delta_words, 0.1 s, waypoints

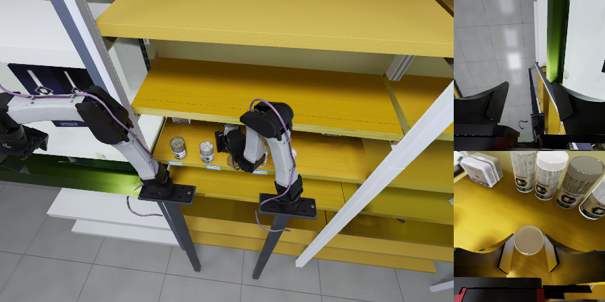R -12 817 716, -35 24 90, 93 0 36, 58. L -634 637 468, -47 87 14, 19 -6 98, 87. Camera 841, 0 79 62, 100 0 0

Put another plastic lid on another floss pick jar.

R right 19 up 26 near 25 tipaway 0 close 12 L right 0 tipaway 0
